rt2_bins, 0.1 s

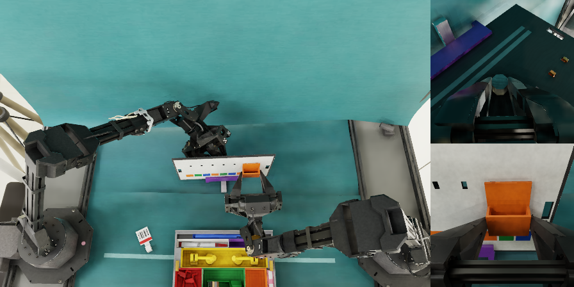R 184 -80 104, 99 6 -14, 6 -100 1, 47. L 224 0 107, -45 -64 -62, 1 -70 71, 17. Camera -147 -4 1031, 42 3 -91, 2 -100 -2

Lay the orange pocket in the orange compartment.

0 126 128 128 128 128 128 110 128 128 128 128 128 128 255
